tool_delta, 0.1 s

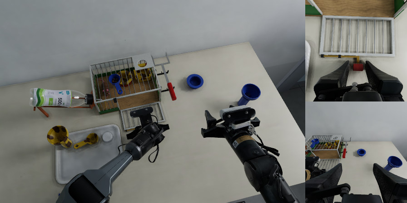R 207 607 287, -18 46 87, 98 -1 21, 75. L -25 848 319, -10 90 41, 97 0 25, 40. Camera 864, 0 88 47, 100 0 0

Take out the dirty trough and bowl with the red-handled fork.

L500504494499502502501
